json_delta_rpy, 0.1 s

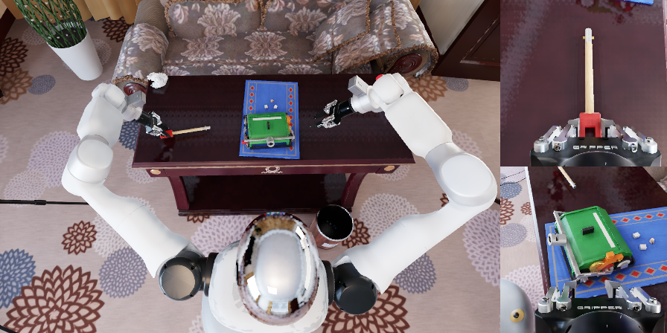R 579 -164 162, 12 61 -78, 98 -20 0, 42. L 580 419 32, 13 -47 -87, -97 -24 -1, 30. Camera -84 43 1054, 46 2 -89, 6 -100 1

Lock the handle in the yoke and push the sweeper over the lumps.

{"right": {"position": {"x": 1.6, "y": 3.9, "z": -3.4}, "rotation": {"roll": 1.6, "pitch": -0.5, "yaw": 1.9}, "grip": 0.33}, "left": {"position": {"x": -6.1, "y": -6.5, "z": 4.7}, "rotation": {"roll": 0.5, "pitch": -0.9, "yaw": -1.5}, "grip": 0.00}}
